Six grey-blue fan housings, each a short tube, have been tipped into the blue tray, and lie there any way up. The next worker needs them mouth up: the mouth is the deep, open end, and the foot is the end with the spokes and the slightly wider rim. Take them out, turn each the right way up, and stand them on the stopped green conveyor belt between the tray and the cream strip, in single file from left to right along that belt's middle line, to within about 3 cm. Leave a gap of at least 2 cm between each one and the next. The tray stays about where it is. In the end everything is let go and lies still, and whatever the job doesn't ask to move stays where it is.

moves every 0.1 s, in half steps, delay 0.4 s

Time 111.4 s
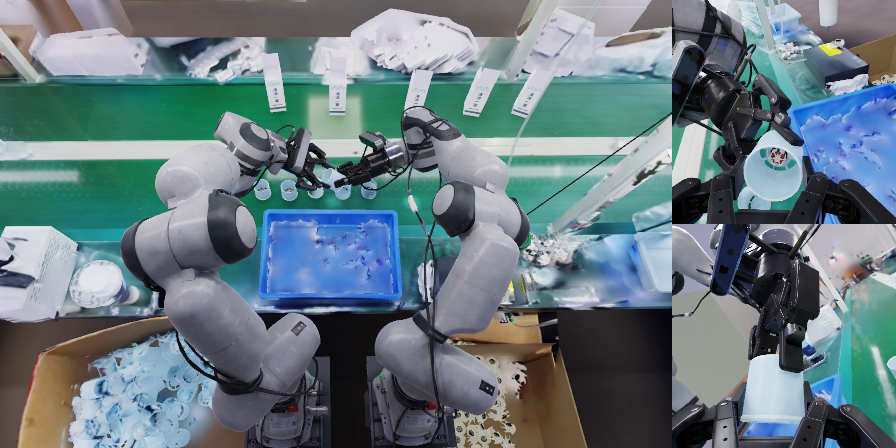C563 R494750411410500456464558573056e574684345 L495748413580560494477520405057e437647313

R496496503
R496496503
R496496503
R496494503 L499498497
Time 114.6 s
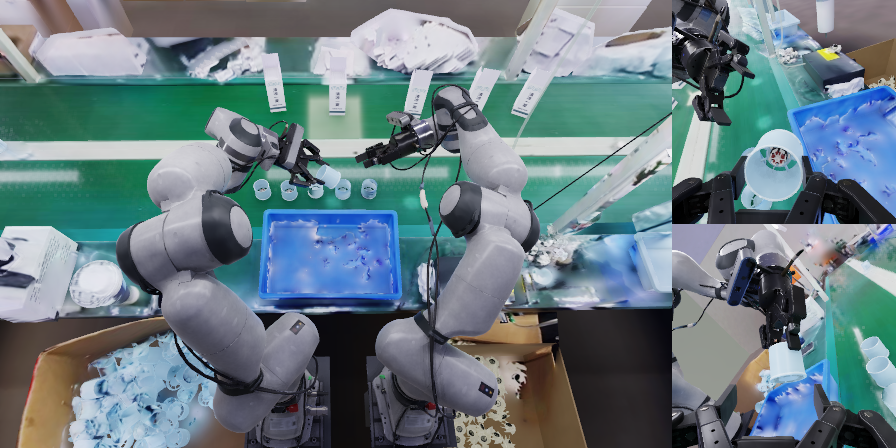C563 R514740421409511460477566571078e577681343 L491745413581558493477521405056e435647312

R581502504489502454500 L522512515
R564504500489500463500 L521510517
R568502502490500462500 L540522528496494509490
R572504502490502462500 L554536540492488516490
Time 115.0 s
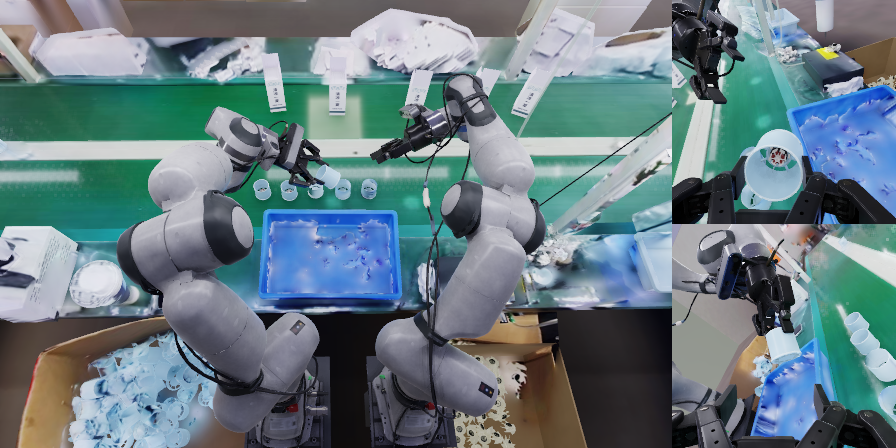C563 R524738423411525461491572568078e577678341 L491744413581558493477520405056e436646312

R568508502489502463500 L557540543493486519490
R576504504489504459500 L568544547490484524490
R584504506488508456500 L570550548486480529490
R570504503490506462500 L552542543489482523490
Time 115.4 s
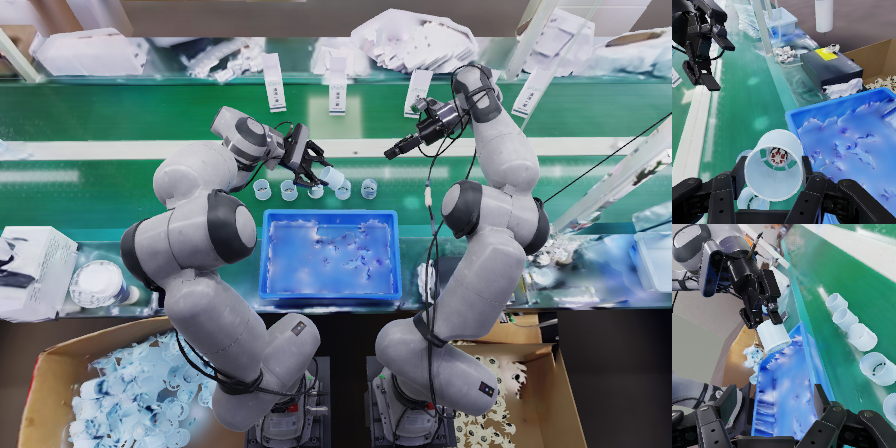C563 R534738425416539464507576565078e577675340 L495746413579560491476518405056e437647313

R576502504491508460500 L558544546489480523490
R581502507490510457500 L560548550489476526490
R569506505492508462500 L549544546491480522490
R575504510493512461500 L561548548491478522490
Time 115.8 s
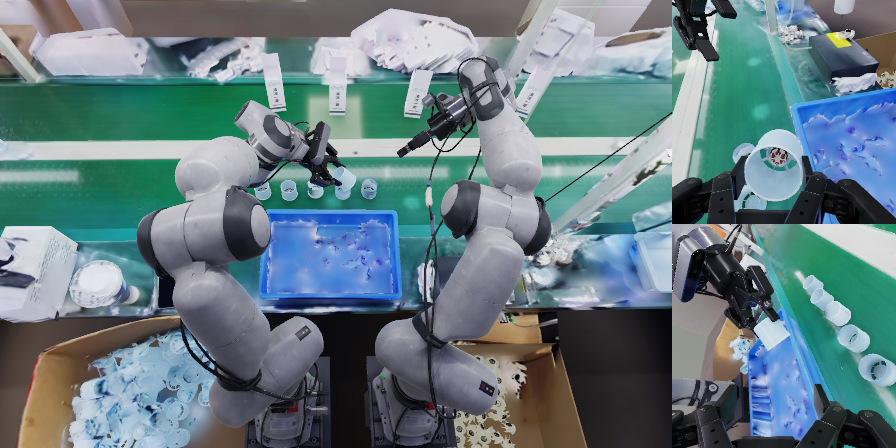C563 R545738427421552466523576561078e577673339 L505751416571570492481508402056e443647317

R581506513493514456500 L568554551490476524490
R570510512493512463500 L557548548490478520490
R576508513494514462500 L567554551492476521490
R582508514494518457500 L570558552490474524490
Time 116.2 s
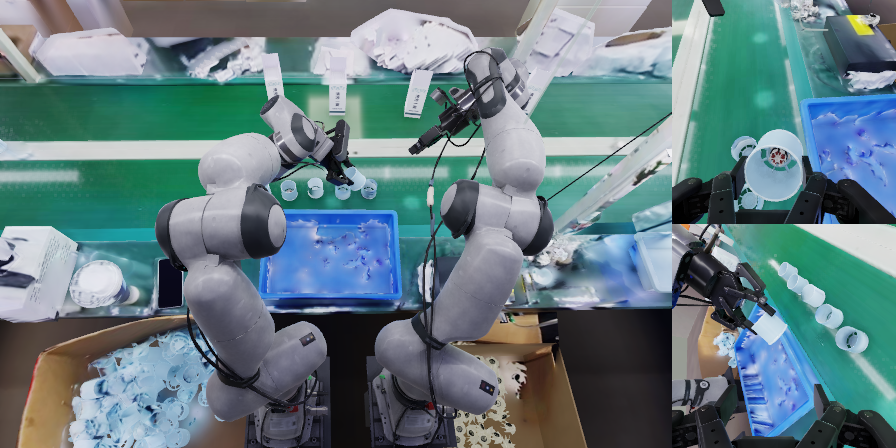C563 R554736428429563469539573556078e576671338 L513756419561579493489500401056e449647320

R570510512495514464500 L558554549493478519490
R574506512496516462500 L569558550492476521490
R582506514496520458500 L573562551493474523490
R570508512495516464500 L559558547495478520490
